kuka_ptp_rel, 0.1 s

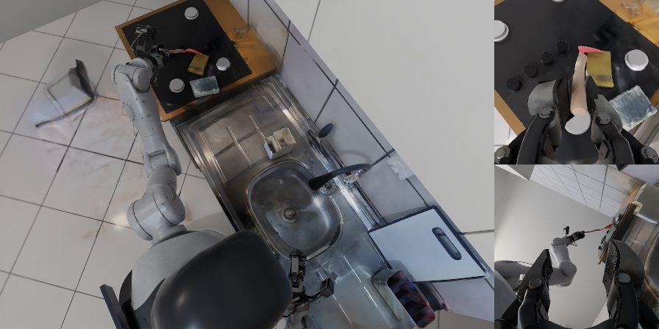R joints -24 -28 -30 -113 4 -49 -45, 297 -62 200, 46 81 35, 45 13 -88, 58. L joints 68 -52 -163 -83 68 -25 -71, 266 845 281, 64 59 -49, 70 -71 8, 10. Camera 153 25 1203, 16 26 -95, 86 -51 0

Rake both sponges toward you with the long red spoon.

R: GRIP(58.3)
L: PTP_REL {A1 0.02, A2 -0.19, A3 -0.11, A4 -0.01, A5 -0.04, A6 -0.07, A7 0.17}
L: GRIP(0.0)
